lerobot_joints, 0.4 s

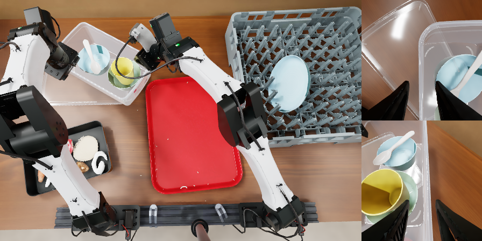R joints 32 150 131 -27 -22 -15, 524 158 96, 34 67 -66, 85 -52 -10, 42. L joints 16 127 108 -56 -6 -43, 473 398 102, 22 15 -96, 85 -51 11, 41. Camera 65 29 789, 30 -1 -95, -2 -100 0
{"right_j1.pos": 32.1, "right_j2.pos": 150.2, "right_j3.pos": 131.4, "right_j4.pos": -26.9, "right_j5.pos": -22.3, "right_j6.pos": -14.9, "right_grip.pos": 44, "left_j1.pos": 15.8, "left_j2.pos": 127.3, "left_j3.pos": 107.9, "left_j4.pos": -55.6, "left_j5.pos": -5.5, "left_j6.pos": -43.4, "left_grip.pos": 44}

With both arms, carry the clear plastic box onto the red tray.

{"right_j1.pos": 32.1, "right_j2.pos": 150.1, "right_j3.pos": 131.4, "right_j4.pos": -26.9, "right_j5.pos": -22.7, "right_j6.pos": -15.0, "right_grip.pos": 11, "left_j1.pos": 15.8, "left_j2.pos": 127.3, "left_j3.pos": 107.9, "left_j4.pos": -55.6, "left_j5.pos": -5.7, "left_j6.pos": -43.3, "left_grip.pos": 10}
